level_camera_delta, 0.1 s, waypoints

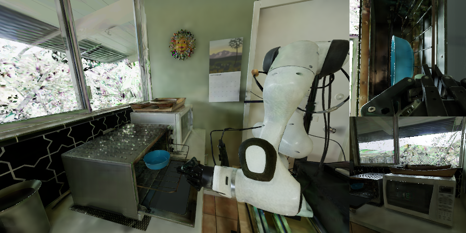R 10 328 435, -78 19 60, 20 98 -5, 9. Camera 477, -1 23 97, 100 4 0

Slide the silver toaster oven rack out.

R514499495500499498521
